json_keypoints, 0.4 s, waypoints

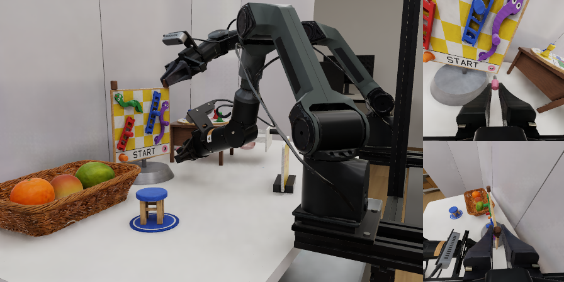R 509 -4 256, 29 82 -49, 94 -33 1, 16. L 444 18 69, 90 -29 -33, -20 -94 27, 14. Camera -123 877 282, 48 -86 -18, -87 -49 0
{"right": {"points": [474.7, -103.4, 314.4, 492.5, 1.4, 256.0, 526.3, -10.3, 256.2]}, "left": {"points": [336.7, 52.7, 109.5, 441.1, 2.4, 74.0, 447.7, 34.3, 64.7]}}

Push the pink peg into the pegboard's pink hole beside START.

{"right": {"points": [474.9, -103.5, 314.5, 500.0, -1.2, 256.1, 518.9, -7.7, 256.2]}, "left": {"points": [351.8, 53.3, 108.5, 457.7, 10.5, 70.5, 461.5, 29.4, 65.2]}}
